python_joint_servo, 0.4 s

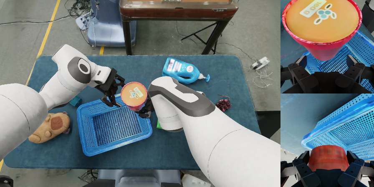R joints -15 9 34 -139 82 149 8, 493 -6 156, 21 68 -71, -96 30 0, 78. L joints -8 13 3 -121 -45 115 84, 510 73 190, -20 -62 -76, -95 30 1, 85. Camera 253 -31 859, 38 3 -92, 5 -100 -2
right.servo_j([-0.253, 0.150, 0.591, -2.421, 1.424, 2.602, 0.140])
right.gripper.move(0.078)
left.servo_j([-0.132, 0.233, 0.047, -2.113, -0.786, 2.005, 1.470])
left.gripper.move(0.085)

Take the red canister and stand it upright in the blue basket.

right.servo_j([-0.253, 0.151, 0.591, -2.422, 1.423, 2.602, 0.140])
right.gripper.move(0.038)
left.servo_j([-0.156, 0.273, 0.017, -2.135, -0.832, 2.093, 1.491])
